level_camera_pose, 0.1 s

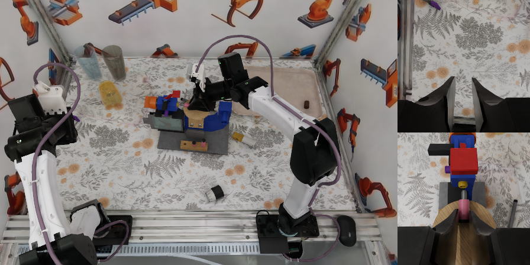R -11 746 527, -88 46 10, 11 -1 99, 14. L -371 722 405, -7 71 70, 99 0 10, 22. Camera 954, 2 87 49, 100 -2 0
R497686382412546510511499599014 L407681351493571570599500510022

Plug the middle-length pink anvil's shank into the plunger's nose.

R497686382412546510511500599000 L407681351493570571599500510021
